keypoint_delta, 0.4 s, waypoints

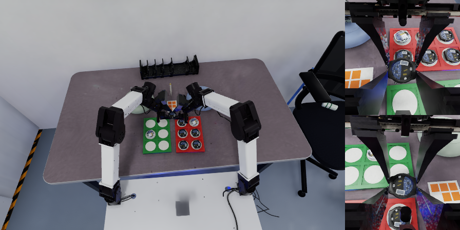R 2 835 558, -70 71 0, 1 1 100, 46. L -28 833 559, 70 71 -2, -1 -2 -100, 46. Camera 919, -1 83 55, 100 1 0

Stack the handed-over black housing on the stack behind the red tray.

R501500500499499511499499487 L499500500500499483501500514
